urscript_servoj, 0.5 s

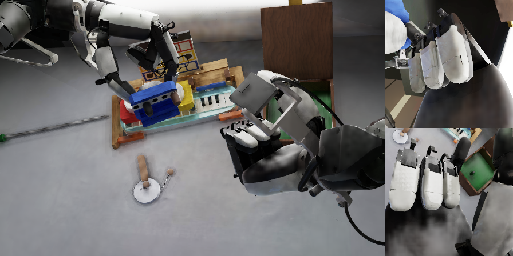R joints -28 -31 37 48 -23 87, 405 -109 249, 99 12 -8, 13 -51 85, 34, tips 39 104 70, 42 43 76, 22 76 5, 36 77 -8, 48 76 -26. L joints 12 -92 128 95 -81 -61, 447 65 207, -86 -47 -20, 49 -87 -7, 42, tips 37 -100 66, 37 -31 69, 23 -70 6, 37 -68 -8, 51 -65 -21. Camera 6 -211 719, 56 29 -77, 20 -96 -22
servoj([-0.4954, -0.5363, 0.6448, 0.8316, -0.3997, 1.5191]) # right
rq_move(163) # right
set_thumb([0.039, 0.104, 0.070]) # right
set_index([0.042, 0.043, 0.076]) # right
set_middle([0.022, 0.076, 0.005]) # right
set_ring([0.036, 0.077, -0.008]) # right
set_little([0.048, 0.076, -0.026]) # right
servoj([0.2092, -1.6000, 2.2350, 1.6570, -1.4059, -1.0607]) # left
rq_move(144) # left
set_thumb([0.037, -0.100, 0.066]) # left
set_index([0.037, -0.031, 0.069]) # left
set_middle([0.023, -0.070, 0.006]) # left
set_ring([0.037, -0.068, -0.008]) # left
set_little([0.051, -0.065, -0.021]) # left

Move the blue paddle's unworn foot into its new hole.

servoj([-0.5046, -0.7234, 0.5861, -0.1009, -0.2804, 2.1940]) # right
rq_move(172) # right
servoj([0.2099, -1.6116, 2.2472, 1.6474, -1.4161, -1.0598]) # left
rq_move(255) # left
set_thumb([0.037, -0.101, 0.066]) # left
